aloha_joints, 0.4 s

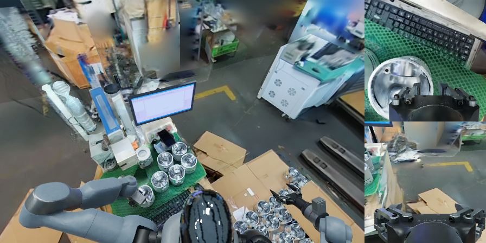R joints -128 51 108 122 50 -35 -51, 299 -451 255, 75 30 -59, 37 -93 -1, 103. L joints 75 32 -8 -135 -7 9 40, 218 338 65, 0 0 -100, -85 52 0, 35. Camera -58 54 1234, 63 4 -78, 6 -100 0
[1.312, 0.553, -0.137, -2.352, -0.125, 0.163, 0.694, 0.34, -2.241, 0.897, 1.883, 2.134, 0.880, -0.603, -0.883, 1.00]

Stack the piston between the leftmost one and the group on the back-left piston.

[1.314, 0.551, -0.140, -2.353, -0.125, 0.166, 0.694, 0.00, -2.241, 0.897, 1.883, 2.134, 0.880, -0.603, -0.883, 1.00]
